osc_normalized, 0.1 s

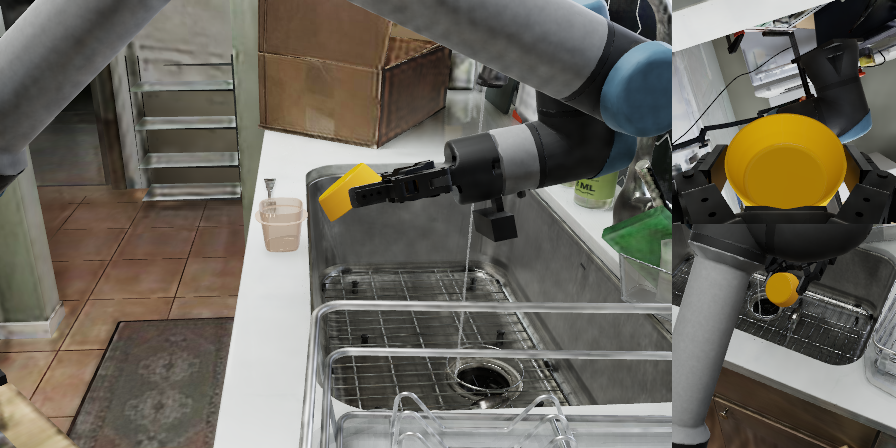R 416 -226 387, -70 68 -20, -71 -65 29, 72. Camera -108 -659 648, 68 61 -40, 66 -75 0

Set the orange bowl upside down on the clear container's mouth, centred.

[0.045, 0.162, -0.042, 0.200, 0.067, -0.031, 0.26]
